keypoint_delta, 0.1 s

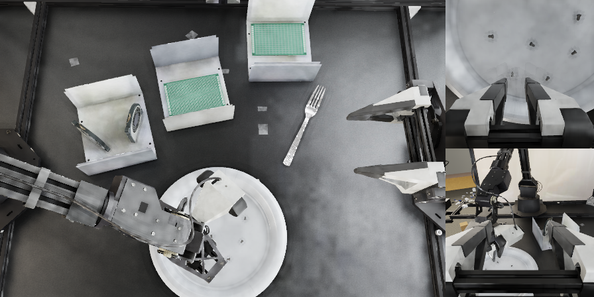R 178 477 151, -100 -4 -3, -3 3 100, 65. L -52 751 45, 2 100 0, 74 -1 -67, 20. Camera 788, 1 96 29, 100 -1 0

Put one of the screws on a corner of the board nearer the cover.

R500500500500500500500500500 L498519500490500505497498499
